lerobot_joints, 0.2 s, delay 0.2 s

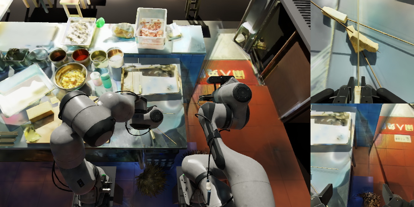R joints -1 -64 -9 -164 -7 128 -7, 350 -356 397, 48 0 -88, 4 -100 3, 89. L joints -51 14 5 -144 42 159 -108, 335 -29 58, 26 10 -96, 36 -93 0, 17. Camera -184 -33 1255, 50 -2 -86, 0 -100 3
{"right_j1.pos": -0.8, "right_j2.pos": -64.1, "right_j3.pos": -9.1, "right_j4.pos": -163.7, "right_j5.pos": -6.7, "right_j6.pos": 128.1, "right_j7.pos": -6.9, "right_grip.pos": 99, "left_j1.pos": -51.2, "left_j2.pos": 14.4, "left_j3.pos": 4.5, "left_j4.pos": -144.0, "left_j5.pos": 42.2, "left_j6.pos": 159.4, "left_j7.pos": -108.2, "left_grip.pos": 19}

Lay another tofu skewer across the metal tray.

{"right_j1.pos": -0.8, "right_j2.pos": -64.1, "right_j3.pos": -9.1, "right_j4.pos": -163.7, "right_j5.pos": -6.7, "right_j6.pos": 128.1, "right_j7.pos": -6.9, "right_grip.pos": 99, "left_j1.pos": -51.3, "left_j2.pos": 17.5, "left_j3.pos": 5.6, "left_j4.pos": -142.7, "left_j5.pos": 44.1, "left_j6.pos": 161.4, "left_j7.pos": -109.3, "left_grip.pos": 19}
